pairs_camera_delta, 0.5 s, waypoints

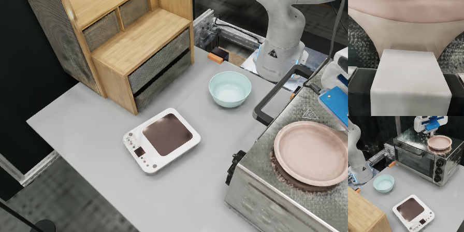R 335 24 535, 8 60 79, -38 -72 58, 20. Camera 715, -8 -61 -79

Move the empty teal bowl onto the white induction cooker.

position x=-1 y=-6 z=-8 rotation rx=+0.0 ry=+0.2 rz=+0.4 grip=+12
